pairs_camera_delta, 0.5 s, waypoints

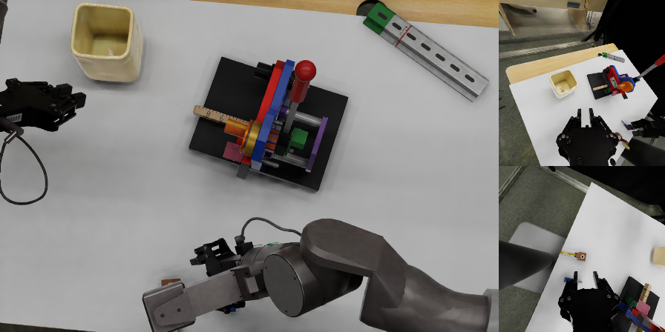R -59 145 1005, -47 16 87, -27 -96 3, 37. L -221 -86 953, 59 -24 77, 77 46 -45, 18. Camera 1087, 0 -20 -98

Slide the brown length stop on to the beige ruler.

R: position x=-13 y=+9 z=+11 rotation rx=-8.6 ry=+7.2 rz=+8.6 grip=+1 | L: position x=+0 y=+0 z=+0 rotation rx=+0.0 ry=+0.1 rz=+0.0 grip=+1
